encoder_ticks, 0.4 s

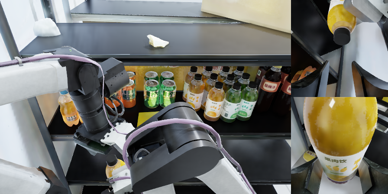R joints 100 126 23 65 74 25, 112 61 275, 91 38 -17, 41 -89 19, 61. L joints -44 62 54 -75 8 78, 131 118 432, -1 -19 -98, -84 53 -10, 42. Camera -243 1 862, 81 -1 -59, -1 -100 0
3180,3477,2314,2784,2890,2335,61,1548,2753,2662,1200,2142,2938,42

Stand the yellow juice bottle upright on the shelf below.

3162,3549,2328,2701,2926,2481,20,1670,2750,2672,1154,2169,2848,43
